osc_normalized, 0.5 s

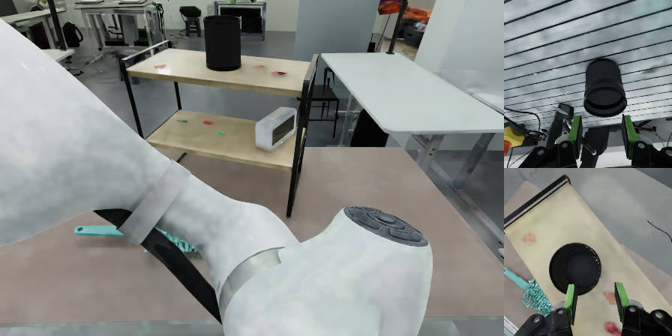R 569 -9 621, 39 31 -87, 62 -79 0, 47. L -32 -107 178, -32 7 -94, -21 -98 0, 47. Camera -74 -9 674, 80 -3 -60, -3 -100 2

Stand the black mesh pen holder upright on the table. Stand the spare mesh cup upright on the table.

[-0.001, 0.001, 0.003, 0.000, 0.000, 0.000, -0.10, -0.183, -0.101, -0.117, 0.020, 0.095, 0.047, -0.10]
